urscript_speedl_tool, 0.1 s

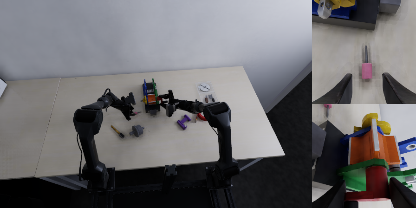R 25 933 624, -82 33 46, -8 -87 49, 51. L -155 964 562, 46 87 16, 31 1 -95, 37. Camera 1005, -1 84 54, 100 1 0

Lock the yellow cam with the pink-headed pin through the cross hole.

speedl(in_tool([0.000, 0.000, 0.000, 0.00, 0.00, 0.00]), a=5) # right
rq_move(230) # right
speedl(in_tool([0.004, 0.000, 0.035, 0.00, 0.00, 0.00]), a=5) # left
rq_move(158) # left
